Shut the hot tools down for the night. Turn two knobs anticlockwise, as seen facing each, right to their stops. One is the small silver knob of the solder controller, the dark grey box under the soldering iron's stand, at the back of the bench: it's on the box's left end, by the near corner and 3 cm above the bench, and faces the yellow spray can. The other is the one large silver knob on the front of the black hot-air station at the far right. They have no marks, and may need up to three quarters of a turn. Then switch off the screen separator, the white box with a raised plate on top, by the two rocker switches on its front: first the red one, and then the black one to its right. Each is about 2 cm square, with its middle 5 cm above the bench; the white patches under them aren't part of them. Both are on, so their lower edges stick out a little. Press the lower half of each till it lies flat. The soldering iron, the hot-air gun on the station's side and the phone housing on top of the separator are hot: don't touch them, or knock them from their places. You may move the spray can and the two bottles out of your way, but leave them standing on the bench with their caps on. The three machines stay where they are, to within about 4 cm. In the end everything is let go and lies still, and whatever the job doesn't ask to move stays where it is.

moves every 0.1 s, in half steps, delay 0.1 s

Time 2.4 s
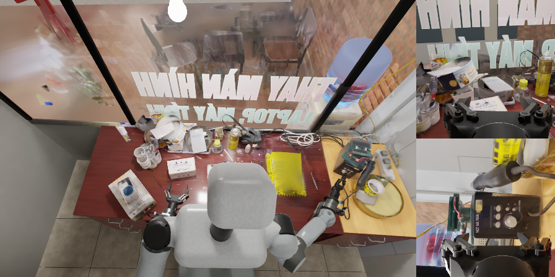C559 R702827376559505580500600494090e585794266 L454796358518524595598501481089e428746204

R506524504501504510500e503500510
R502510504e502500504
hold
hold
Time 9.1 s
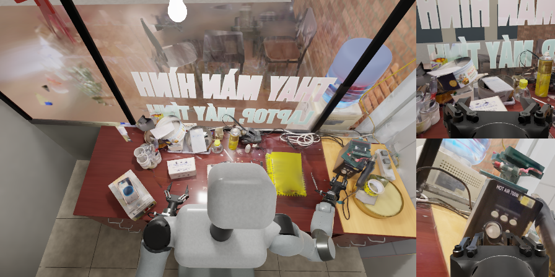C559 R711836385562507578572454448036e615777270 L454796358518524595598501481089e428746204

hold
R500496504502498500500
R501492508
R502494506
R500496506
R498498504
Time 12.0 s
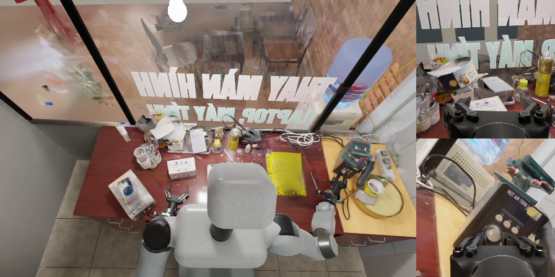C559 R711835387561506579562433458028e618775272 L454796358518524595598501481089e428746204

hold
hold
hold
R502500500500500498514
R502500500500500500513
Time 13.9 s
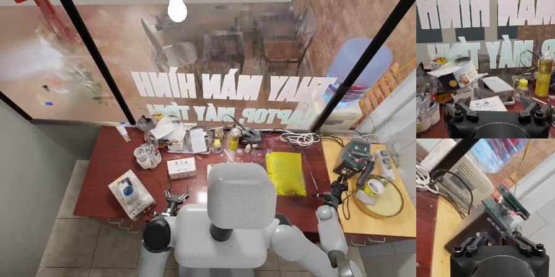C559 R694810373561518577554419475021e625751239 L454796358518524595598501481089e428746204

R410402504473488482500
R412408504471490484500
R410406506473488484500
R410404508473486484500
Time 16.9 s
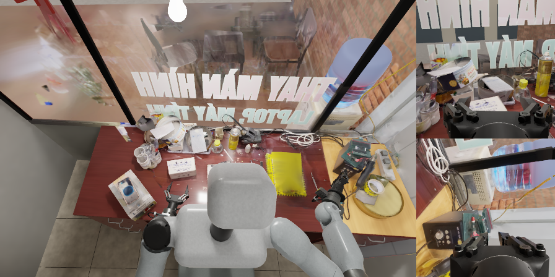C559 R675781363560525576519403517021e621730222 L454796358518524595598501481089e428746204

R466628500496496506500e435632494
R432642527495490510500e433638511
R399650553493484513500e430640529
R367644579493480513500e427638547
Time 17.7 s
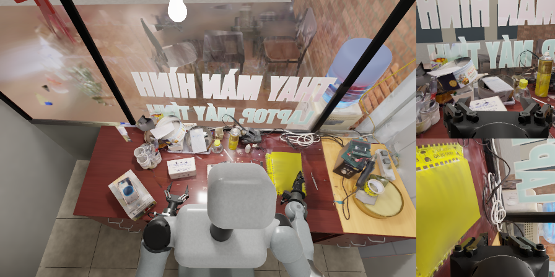C559 R626831391532538587517408534021e595778237 L454796358518524595598501481089e428746204

R271536642500464502500e429582603
R273510634502464500500e435568603
R284488623504464498500e441554598
R305476606504466496500e446540592
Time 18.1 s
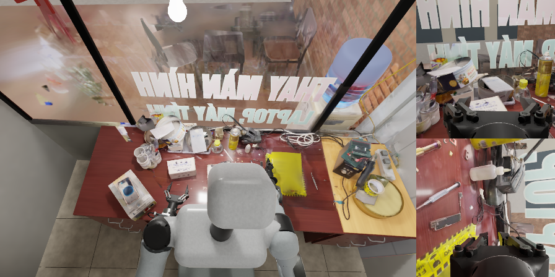C559 R583836416509538592505407538021e583791255 L454796358518524595598501481089e428746204

R332470588506472494500e454530581
R365468570506478494500e463520567
R395476547504482496500e471514550
R438482528502490498500e482508529
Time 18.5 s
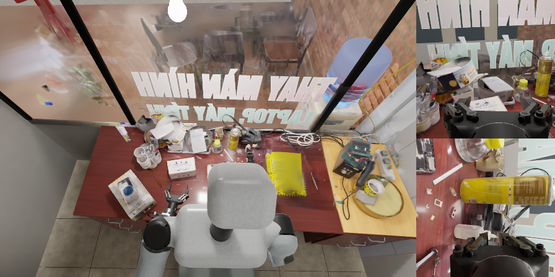C559 R555830430495535594494406534021e576796267 L454796358518524595598501481089e428746204

R473494512e491504515
R488498505
R494502502
R494502502
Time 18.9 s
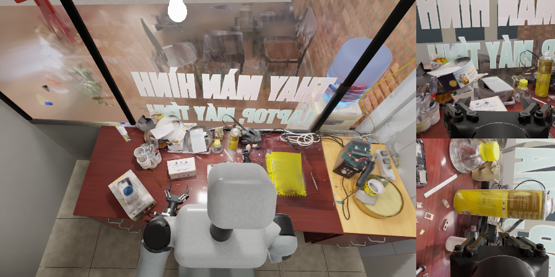C559 R552829431494535594493406534021e574797270 L454796358518524595598501481089e428746204

R496500500
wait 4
R503510510500502500500e493502509
R512536529500512500500e474506528
R518564551500520500500e453510551
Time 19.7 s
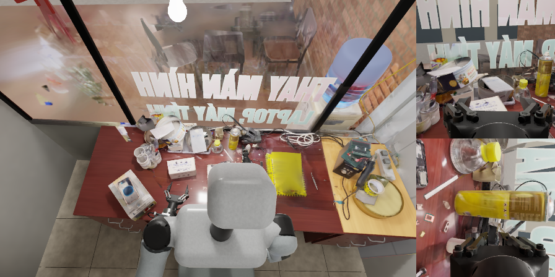C559 R554832434498535594494406535021e571798274 L454796358518524595598501481089e428746204

R504578556500520502500e440508564
R493570549500518500500e442504562
R488548533498510500500e459502545
R487518517e481500521
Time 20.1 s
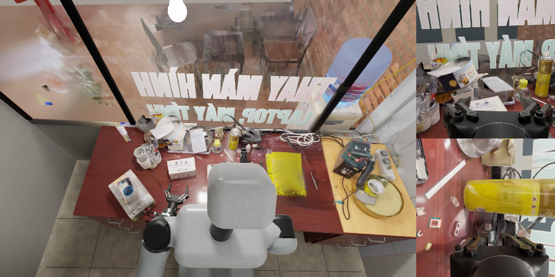C559 R554846443509535593498407536021e563799282 L454796358518524595598501481089e428746204

R498500506
R504498502
R506500500
R506500500
R506500500
hold
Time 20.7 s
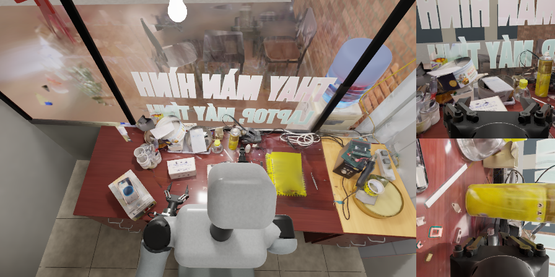C559 R553846443509535593498407535021e561799286 L454796358518524595598501481089e428746204

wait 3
R508514526502498500500
R514526553502496502500
R520522553
R515510545
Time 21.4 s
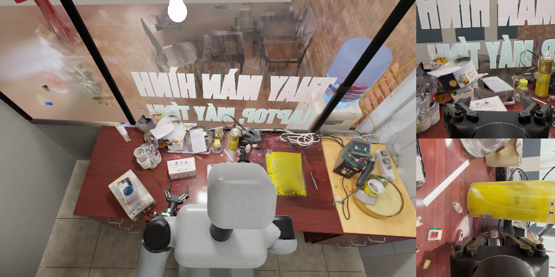C559 R555850450507534594499406535021e561798291 L454796358518524595598501481089e428746204

R505512540
R502522522e482496527
R498528504e479498512
R498526496
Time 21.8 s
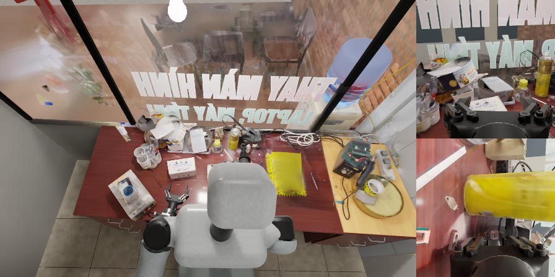C559 R556852455507533594498406533021e560797297 L454796358518524595598501481089e428746204

R498526494
R498526500
R498528504
R496530506
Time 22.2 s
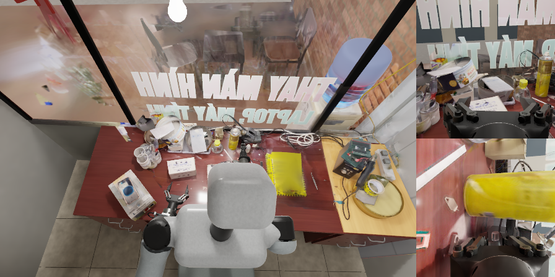C559 R556853457507532595498405532022e559796300 L454796358518524595598501481089e428746204

R498530506
R498528506
R498526506
R498510506
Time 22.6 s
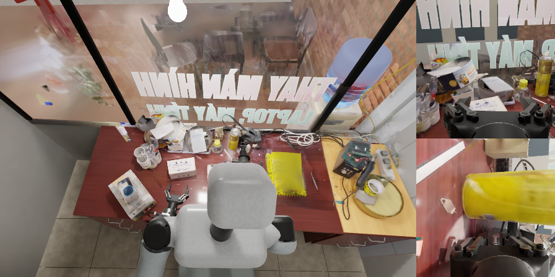C559 R556854460507532595498405532022e558796303 L454796358518524595598501481089e428746204

R498496504
R498494500
R498494496
R499492490
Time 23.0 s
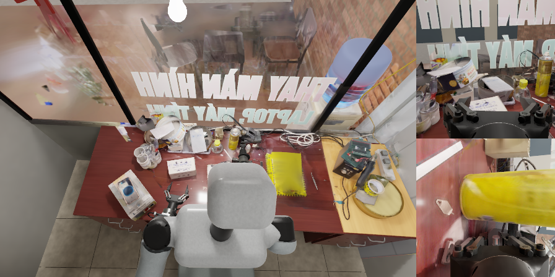C559 R556854460507535594499406535021e558796303 L454796358518524595598501481089e428746204

R499488482
R501488480e494508472
R501490480
R499510480
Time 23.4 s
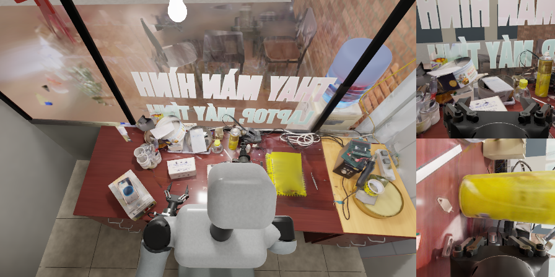C559 R556851457507534594498406534021e558797299 L454796358518524595598501481089e428746204

R497526480
R497526488
R497526492
R498526498
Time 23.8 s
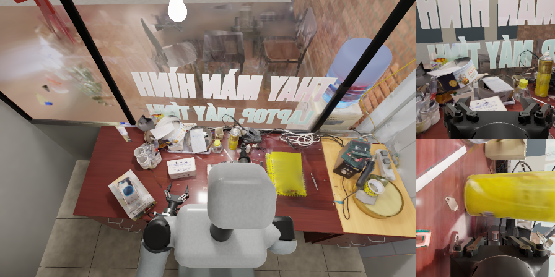C559 R556852456507532595498405532021e558797298 L454796358518524595598501481089e428746204

R498528504
R498528506
R498530506
R498528506
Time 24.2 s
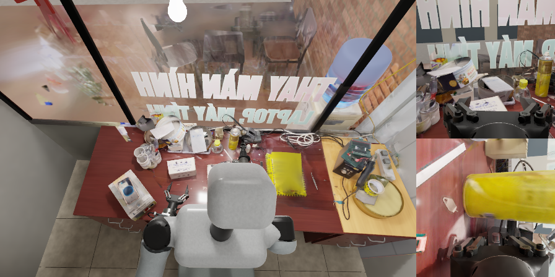C559 R556853459507532595498405532022e558796301 L454796358518524595598501481089e428746204

R496526506
R496510506
R498496504
R498494500
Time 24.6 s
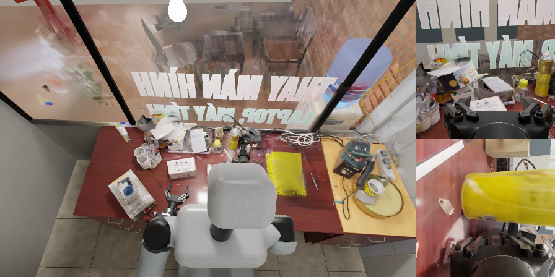C559 R556854460507534594499406534022e557795303 L454796358518524595598501481089e428746204

R498494498
R497490490
R499488482
R501488480
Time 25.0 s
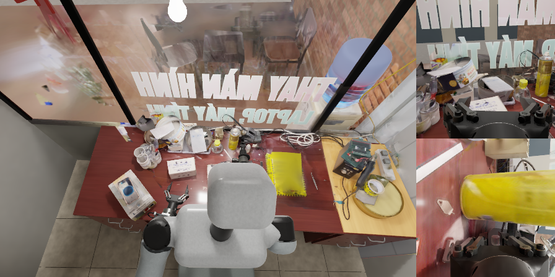C559 R556853458507534594499406535021e557796301 L454796358518524595598501481089e428746204

R501490480
R501510480
R499526480
R499526488
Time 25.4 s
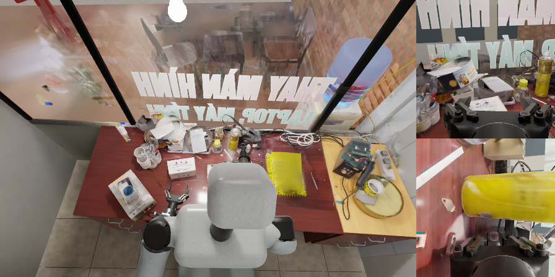C559 R556852456507533594499406533021e558797298 L454796358518524595598501481089e428746204

R499524492
R500526498
R498528504
R498530506
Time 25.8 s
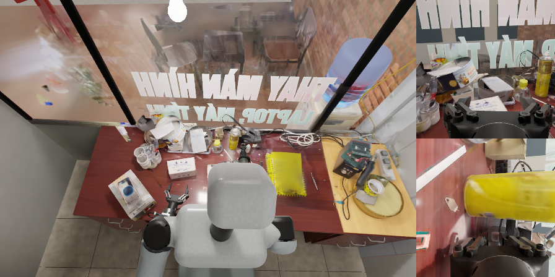C559 R556853457507532595498405532022e558796299 L454796358518524595598501481089e428746204

R498528506
R496528506
R497526508
R496510506
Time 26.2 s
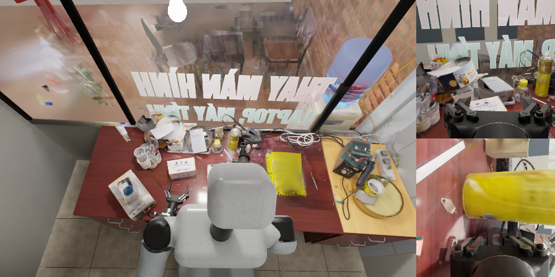C559 R556854460507532595498405532022e557796303 L454796358518524595598501481089e428746204

R498494504
R498494500
R498494498
R499490490
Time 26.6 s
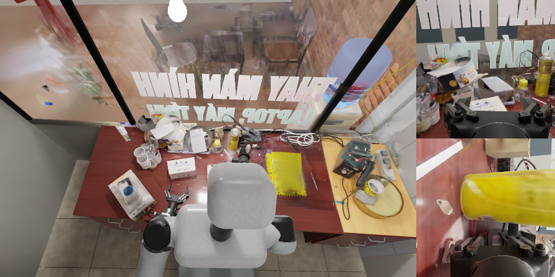C559 R556854460507535594499406535021e557796303 L454796358518524595598501481089e428746204

R499486482
R499486480
R501490480
R501510480
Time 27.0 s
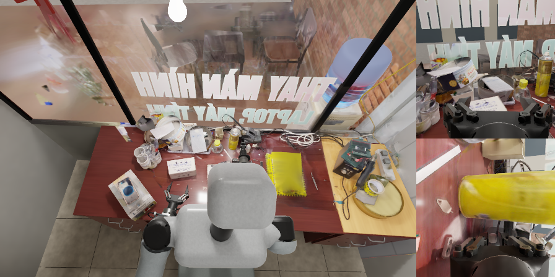C559 R556851457507534594499406534021e558797299 L454796358518524595598501481089e428746204

R501528480
R499526488
R499524492
R500526500
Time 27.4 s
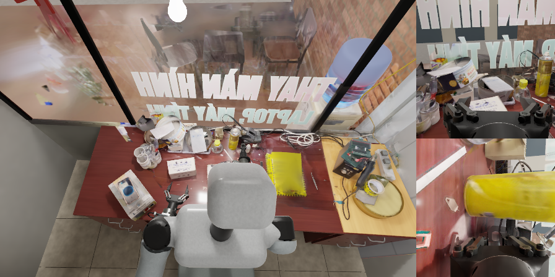C559 R556852456507532594499405532021e558797298 L454796358518524595598501481089e428746204

R498528504
R498528506
R498528506
R496526506
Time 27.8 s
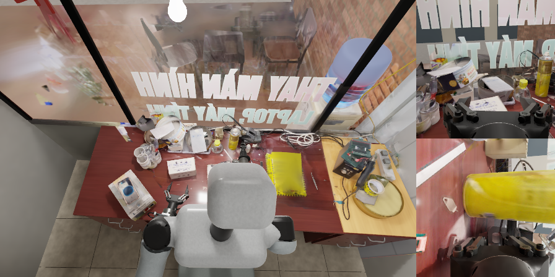C559 R556853459507532595498405532022e558796301 L454796358518524595598501481089e428746204

R497526508
R496510506
R496494504
R498494500
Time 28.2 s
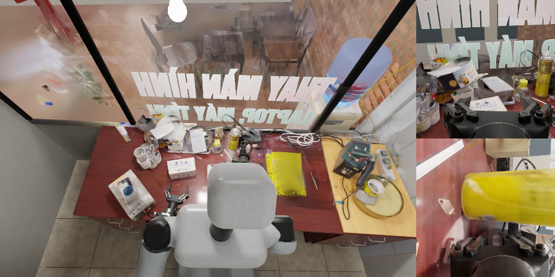C559 R556854460507534594499406534022e557795304 L454796358518524595598501481089e428746204

R498494498
R497490490
R499488482
R500482466
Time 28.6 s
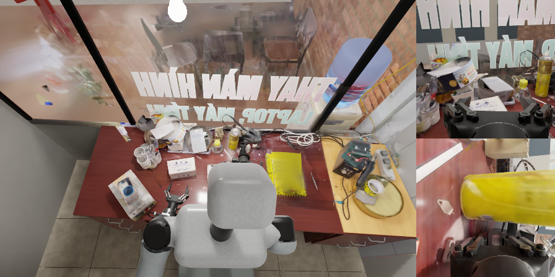C559 R556853458507534594499406535021e557796300 L454796358518524595598501481089e428746204

R499480458
R497486460
R494490466
R494490472
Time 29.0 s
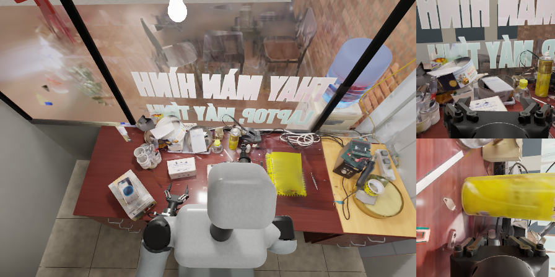C559 R556849452507534594499406534021e558798293 L454796358518524595598501481089e428746204

R494494476
R495496480
R495496484
R495498486
